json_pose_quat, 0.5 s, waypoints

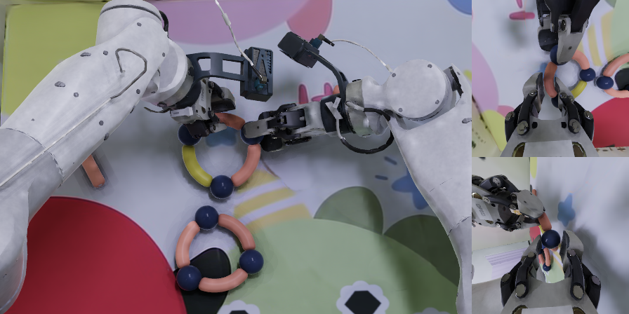R 514 -24 54, 2 89 -46, 23 -45 -86, 35. L 534 25 60, -2 -43 -90, -100 4 0, 19. Camera 133 23 1036, 33 -2 -94, -5 -100 0
{"right": {"position": [0.514, -0.024, 0.054], "rotation": [0.517, -0.848, -0.097, -0.068], "gripper": 0.035}, "left": {"position": [0.534, 0.025, 0.060], "rotation": [0.157, 0.676, -0.704, 0.152], "gripper": 0.019}}

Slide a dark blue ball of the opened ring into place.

{"right": {"position": [0.506, -0.035, 0.051], "rotation": [0.506, -0.854, -0.096, -0.072], "gripper": 0.000}, "left": {"position": [0.538, 0.024, 0.061], "rotation": [0.153, 0.697, -0.684, 0.151], "gripper": 0.000}}
